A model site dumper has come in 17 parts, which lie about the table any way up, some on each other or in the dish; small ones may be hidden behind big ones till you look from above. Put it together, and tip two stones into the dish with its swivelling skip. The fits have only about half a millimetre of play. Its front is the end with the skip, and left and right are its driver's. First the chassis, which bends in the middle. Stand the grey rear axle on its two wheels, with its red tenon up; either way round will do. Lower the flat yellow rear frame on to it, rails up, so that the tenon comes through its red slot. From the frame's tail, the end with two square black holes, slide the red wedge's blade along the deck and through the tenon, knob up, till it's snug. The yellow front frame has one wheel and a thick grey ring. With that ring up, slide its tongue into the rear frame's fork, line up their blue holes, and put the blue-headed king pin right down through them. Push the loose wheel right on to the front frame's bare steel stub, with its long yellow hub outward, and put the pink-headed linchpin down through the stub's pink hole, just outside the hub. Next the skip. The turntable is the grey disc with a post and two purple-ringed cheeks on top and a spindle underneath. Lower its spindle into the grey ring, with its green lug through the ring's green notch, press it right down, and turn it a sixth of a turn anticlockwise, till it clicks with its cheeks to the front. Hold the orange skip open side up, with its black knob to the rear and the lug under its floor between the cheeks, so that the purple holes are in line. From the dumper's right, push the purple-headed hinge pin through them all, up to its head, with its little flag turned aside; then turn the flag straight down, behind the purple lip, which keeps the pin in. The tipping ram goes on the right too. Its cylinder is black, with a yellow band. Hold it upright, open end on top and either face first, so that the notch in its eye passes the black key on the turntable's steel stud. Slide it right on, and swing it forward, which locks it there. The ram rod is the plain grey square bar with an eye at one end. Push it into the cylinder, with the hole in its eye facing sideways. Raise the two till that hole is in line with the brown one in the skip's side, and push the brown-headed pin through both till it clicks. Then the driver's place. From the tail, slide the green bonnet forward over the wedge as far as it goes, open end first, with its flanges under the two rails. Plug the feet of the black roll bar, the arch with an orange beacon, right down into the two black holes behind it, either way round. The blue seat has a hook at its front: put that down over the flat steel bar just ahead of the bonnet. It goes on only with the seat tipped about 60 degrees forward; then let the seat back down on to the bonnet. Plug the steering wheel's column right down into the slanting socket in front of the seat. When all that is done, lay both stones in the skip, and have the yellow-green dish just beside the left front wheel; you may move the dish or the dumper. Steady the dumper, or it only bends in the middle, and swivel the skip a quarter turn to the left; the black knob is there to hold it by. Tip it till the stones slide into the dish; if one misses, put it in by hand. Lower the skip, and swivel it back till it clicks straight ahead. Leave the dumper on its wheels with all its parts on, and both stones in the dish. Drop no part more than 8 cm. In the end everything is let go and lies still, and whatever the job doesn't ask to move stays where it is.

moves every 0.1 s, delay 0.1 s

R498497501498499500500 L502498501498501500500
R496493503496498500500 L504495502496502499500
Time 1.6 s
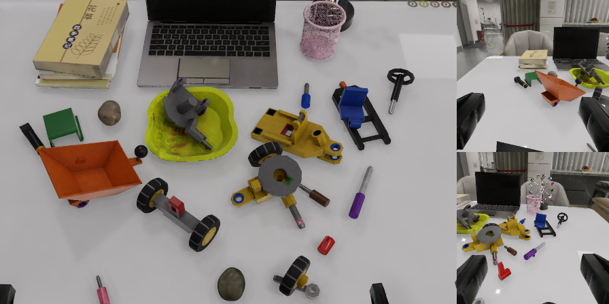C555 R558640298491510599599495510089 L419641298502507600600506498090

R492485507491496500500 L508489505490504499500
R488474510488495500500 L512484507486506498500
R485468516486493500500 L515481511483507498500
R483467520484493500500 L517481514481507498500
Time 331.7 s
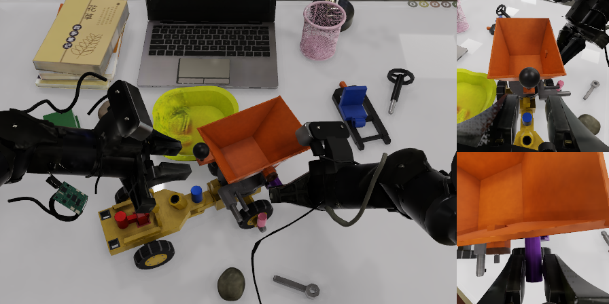C555 R520656340441572537580547538016 L484636339579555528533501405024

R498499503499503503490
R499499503
R500499502
R500499502
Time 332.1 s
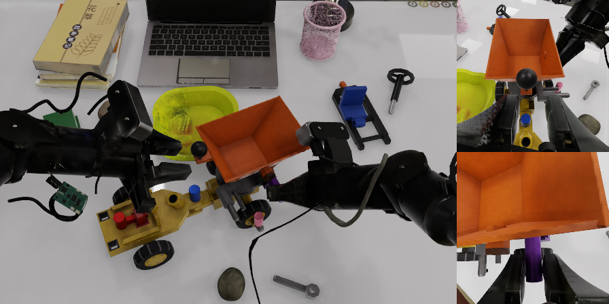C555 R519656340439570537579549536016 L484636339579555528533501405024

R500499502
R500499502
hold
hold
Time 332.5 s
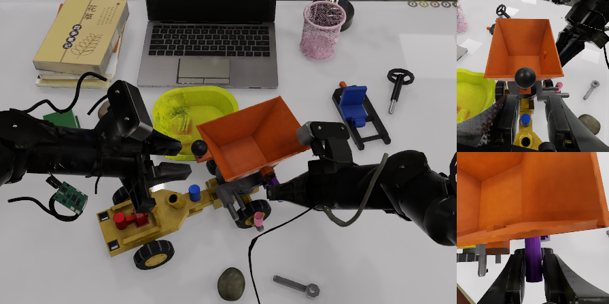C555 R519656340439570537579550535016 L484636339579555528533501405024

hold
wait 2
R500500500501500500514
R500500500501500500510
R500500500501500500507
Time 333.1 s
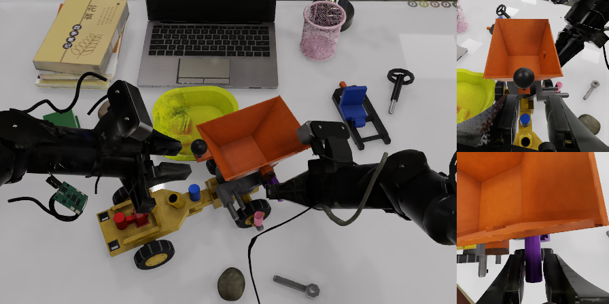C555 R519656341440570538580550534021 L484636339579555528533501405024

R499501497
R499501496
R500501496
R500501497
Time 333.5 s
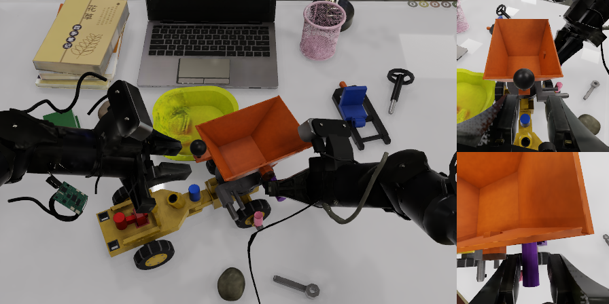C555 R520656341440570539580550534025 L484636339579555528533501405024

R499501497
R502498495
R505494494
R513487490
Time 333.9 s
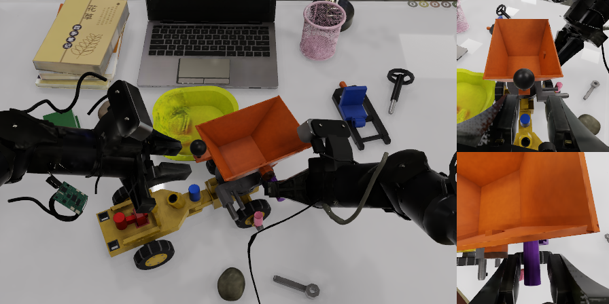C555 R519656341439570538579550535025 L484636339579555528533501405024

R520479487
R520480488
R517483490
R511491494
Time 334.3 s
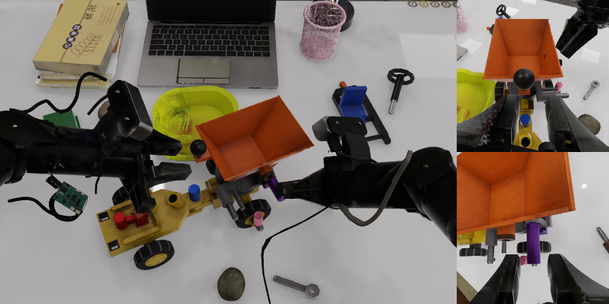C555 R524650337439569538579550536025 L484636339579555528533501405024

R507496497
R504499500
R503499501
R503499501
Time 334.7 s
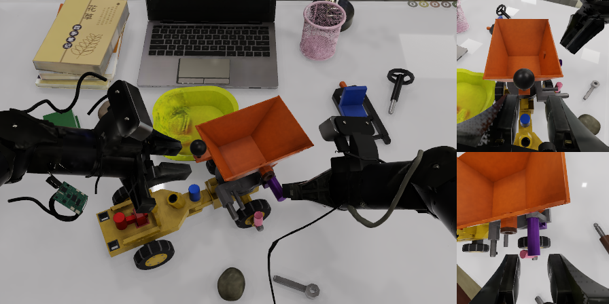C555 R525649336439570537579550536025 L484636339579555528533501405024

R503499501
R503499501
R502500501
hold
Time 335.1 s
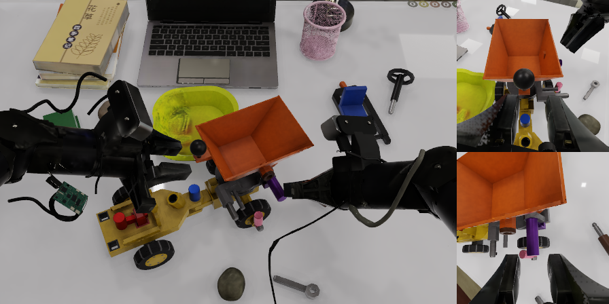C555 R526648336439570538579550535025 L484636339579555528533501405024

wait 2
L500499501499500501500
L499498502498499501500
L498497504496498501540
L497497504494498502540
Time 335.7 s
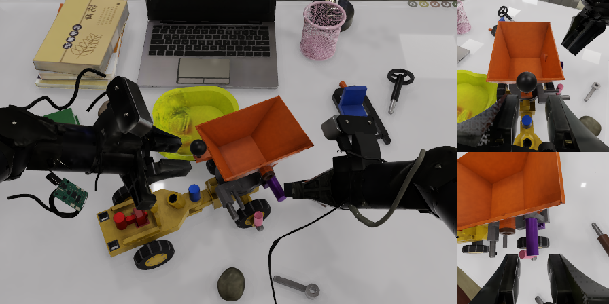C555 R526648336439570538579550535025 L484635340578555529534501406030

L496497505492498503529
L495498506490498503510
L493500507490497504500
L492500507490496505500
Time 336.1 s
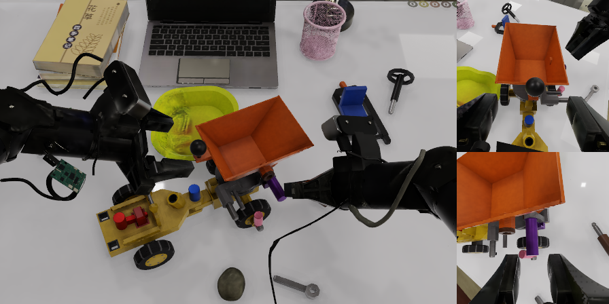C555 R526648336439570538579550535025 L483632343577558527537495407065

L490500508490494505500
L489499509490493505500
L486500512490491506500
L484502514490490507500
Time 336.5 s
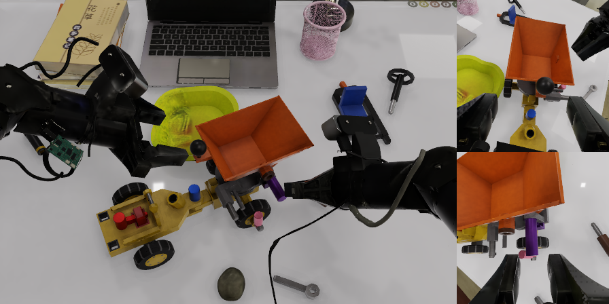C555 R526648336439570538579550535025 L480630345572564525542488410065

L482509517490488507500
L480515520490486508500
L478522523489484508500
L476525524489483508500
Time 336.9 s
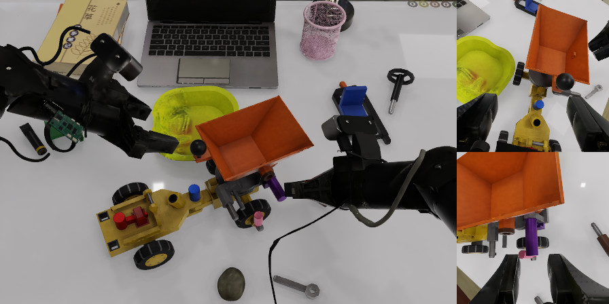C555 R526648336439570538579550535025 L476632350565572525554481418065

L474527526490481509500
L471527527490480509500
L469527528491479510500
L467526529492478510500
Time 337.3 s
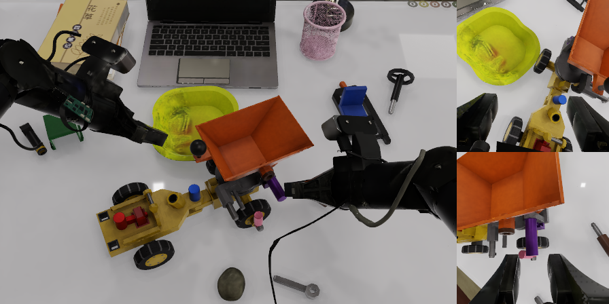C555 R526648336439570538579550535025 L467641358552581526572475435065

L475518521495484507500
L474517520496484507500
L471517522497482508500
L476512519498486508500
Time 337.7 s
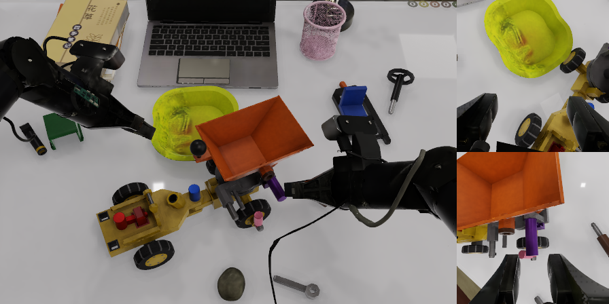C555 R526648336439570538579550535025 L461647363543586527583475450065

L472514521499484508500
L468515523499482509500
L473511519500485508500
L470511521500483509500
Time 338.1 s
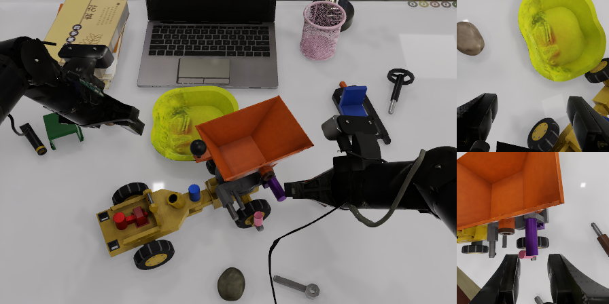C555 R526648336439570538579550535025 L454653368533590527591477467065

L466512523501482509500
L460514526501478510500
L456516527501476511500
L455514527502476512500
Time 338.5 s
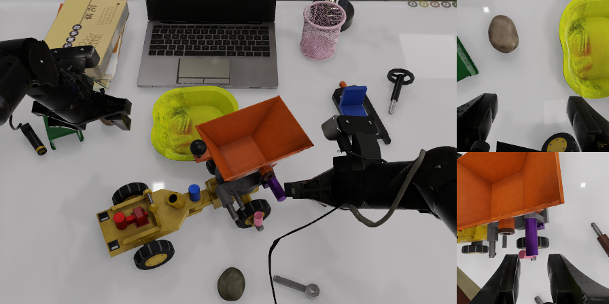C555 R526648336439570538579550535025 L446660373521594528597482487065

L456512526504477512500
L458508524505479511500
L460504522506482511500
L469498519506488509500
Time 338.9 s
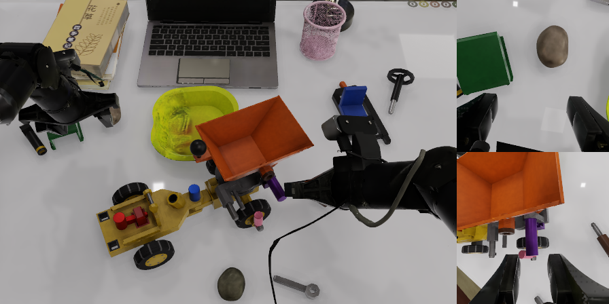C555 R526648336439570538579550535025 L435668379505596528598490515065

L472495517507490509500
L473494516507491509500
L474493515507491510500
L475492515507493509500
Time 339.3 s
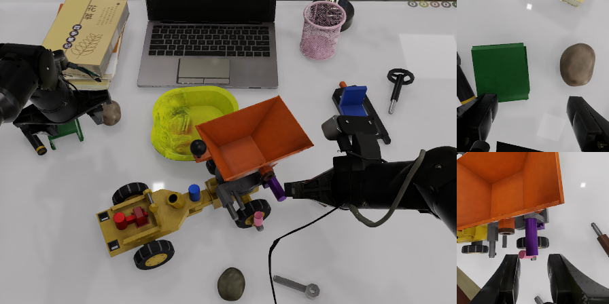C555 R526648336439570538579550535025 L431670382500596529597493525065

L477491513507494509500
L478490512507495509500
L478489512507495509500
L480488512507497508500
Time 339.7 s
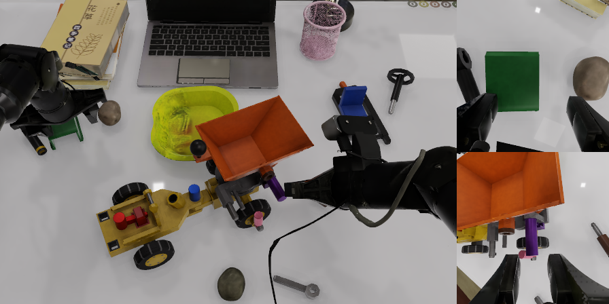C555 R526648336439570538579550535025 L428672383495596529594495532065

L480489512507497508500
L479491511506497509500
L481491510506498509500
L483490509506499508500
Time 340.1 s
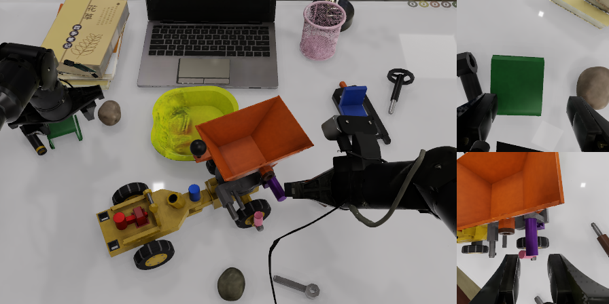C555 R526648336439570538579550535025 L426672385493595530593495536065

L484490508505501508500
L485490508505501508500
L485490508505501508500
L485491507505501508500
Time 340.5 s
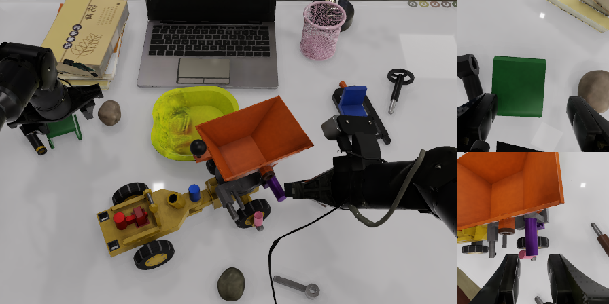C555 R526648336439570538579550535025 L425672385492595531593496537065

L487491507505501507500
L490492505504501505500
L495493503502501503500
L498493501
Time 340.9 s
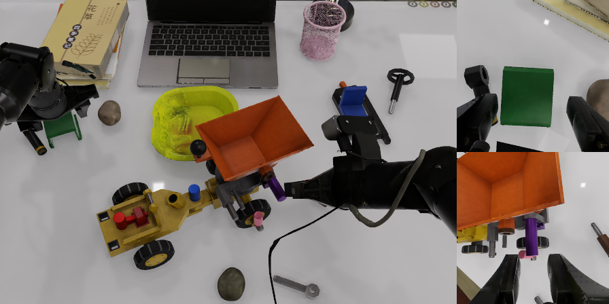C555 R526648336439570538579550535025 L422672386487593533593500536065

L500493501
L500494501
L501495500
L501496500
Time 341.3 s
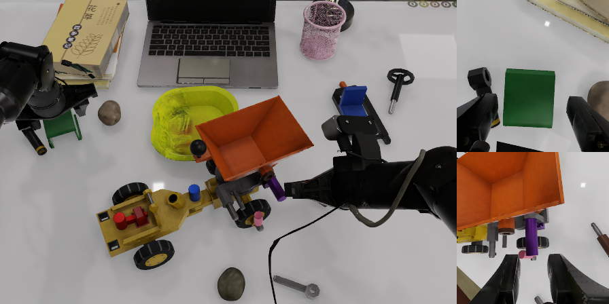C555 R526648336439570538579550535025 L422671387486593534593501536065

L500498500
hold
hold
hold
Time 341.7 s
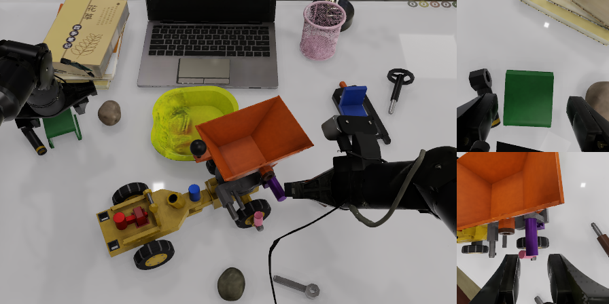C555 R526648336439570538579550535025 L422670387486593534593500536065

L499504501
L497507503501500501500
L495514507502501501500
L493520510
L493524509
L495526507
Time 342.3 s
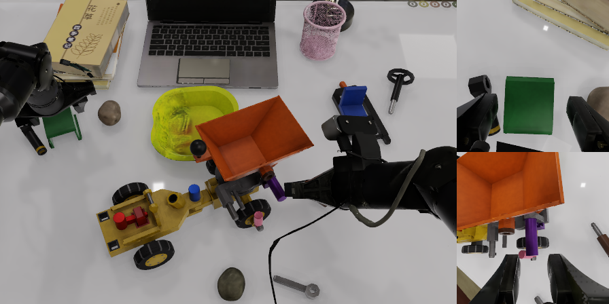C555 R526648336439570538579550535025 L421672389486592536594500535065

L497519506
L498513505
L499508505
L499505504
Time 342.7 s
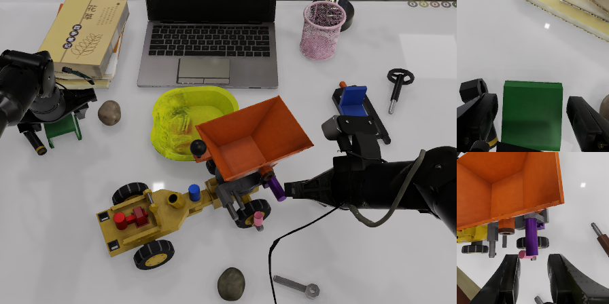C555 R526648336439570538579550535025 L420676389486593535594501535065

L499505503501500501460
L499506503501500501460
L500506503501500500460
L500506502501500500460
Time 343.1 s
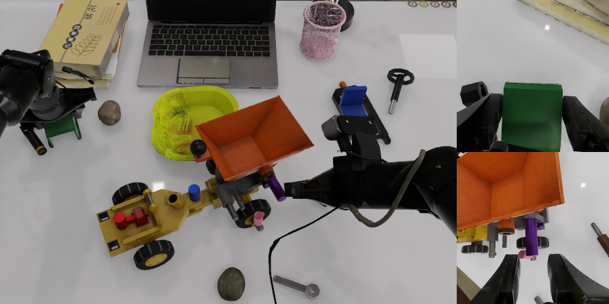C555 R526648336439570538579550535025 L419676390485592536594501535054

L500506500500500500460
L500506499
L500506498
L500496498
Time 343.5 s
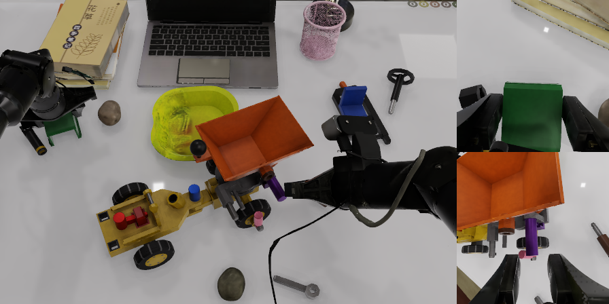C555 R526648336439570538579550535025 L419676391485592537594501535054

L500487498
L500479498
L500472498
L500474499
L501480499
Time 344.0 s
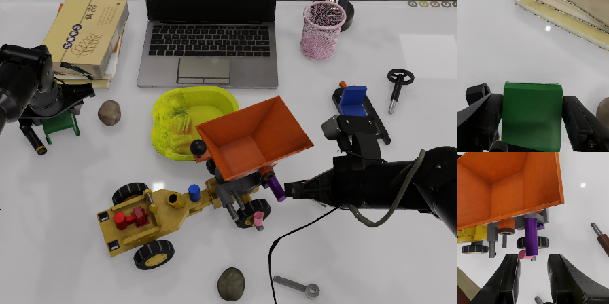C555 R526648336439570538579550535025 L419673390484592536594502535054

L501485499
L501486499
L501486499
L501488499
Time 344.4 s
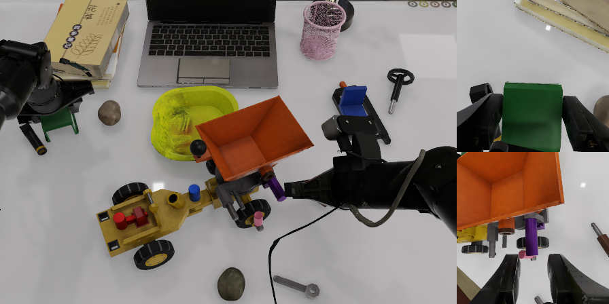C555 R526648336439570538579550535025 L419672390485592535594502535054

L500489500
L500492501
L500496501
hold
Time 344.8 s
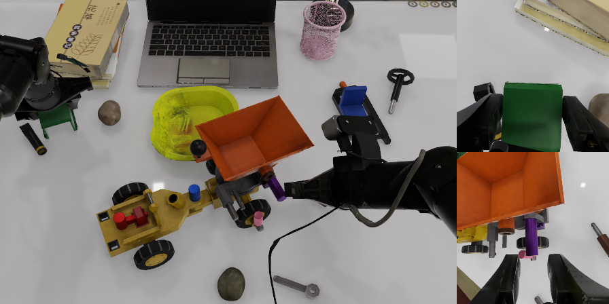C555 R526648336439570538579550535025 L419669390485592536594501535054

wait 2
L501499496499498499490
L502498493499497499490
L504496484498492498490
L506495476498488497490
